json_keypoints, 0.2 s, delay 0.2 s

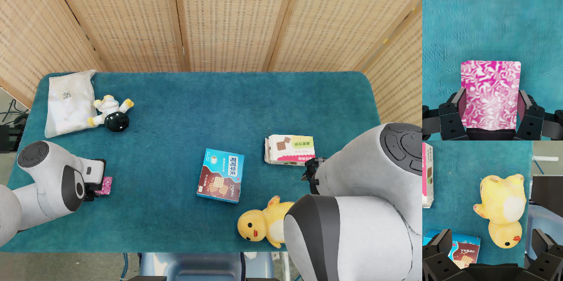R 327 -247 301, -2 -3 -100, -100 -3 2, 85. L 400 377 33, -2 0 -100, -100 -2 2, 53. Camera 240 -20 876, 37 1 -93, 2 -100 0
{"right": {"points": [329.5, -243.5, 421.2, 379.4, -244.8, 300.1, 274.5, -248.3, 302.4]}, "left": {"points": [402.6, 377.5, 153.4, 363.7, 376.3, 34.1, 437.1, 378.0, 32.8]}}

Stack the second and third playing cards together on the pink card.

{"left": {"points": [409.9, 384.6, 143.4, 372.0, 383.7, 23.8, 445.5, 383.7, 23.1]}}
